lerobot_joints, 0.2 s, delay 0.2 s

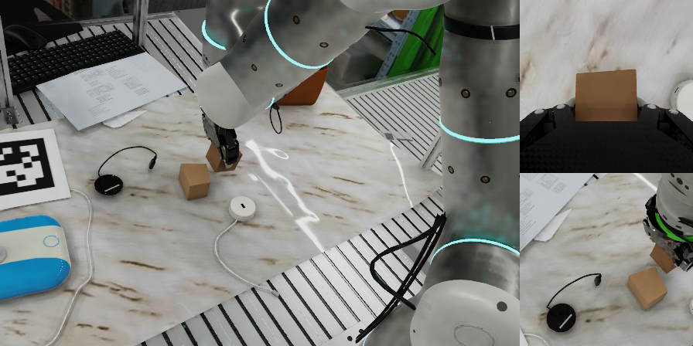R joints 28 -30 -19 122 -3 63 104, 588 -59 65, 1 -26 -97, -100 4 -2, 56. Camera -33 464 831, 49 -52 -70, -54 -81 23
{"j1.pos": 28.0, "j2.pos": -29.8, "j3.pos": -19.1, "j4.pos": 121.7, "j5.pos": -3.3, "j6.pos": 62.9, "j7.pos": 104.3, "grip.pos": 60}

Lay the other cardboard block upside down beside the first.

{"j1.pos": 36.3, "j2.pos": -32.1, "j3.pos": -24.8, "j4.pos": 124.6, "j5.pos": -9.1, "j6.pos": 63.6, "j7.pos": 111.4, "grip.pos": 17}
